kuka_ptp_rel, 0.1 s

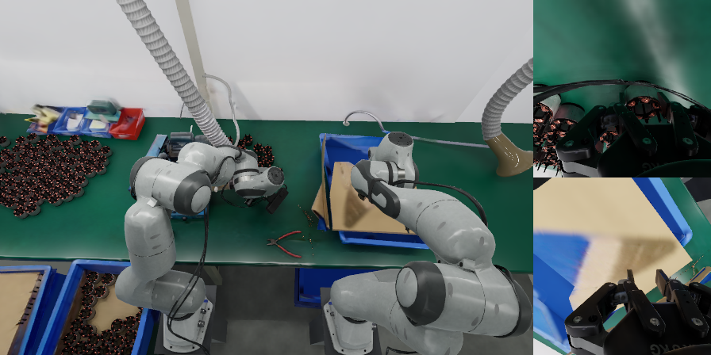R joints 9 -26 -20 -153 -11 127 -46, 379 -372 231, 0 0 -100, -71 70 0, 36. L joints -8 26 -23 -130 57 141 -133, 463 82 24, 21 31 -93, -82 57 0, 49. Camera -159 -2 1224, 52 1 -85, 2 -100 0

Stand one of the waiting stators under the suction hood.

R: GRIP(36.0)
L: GRIP(7.9)
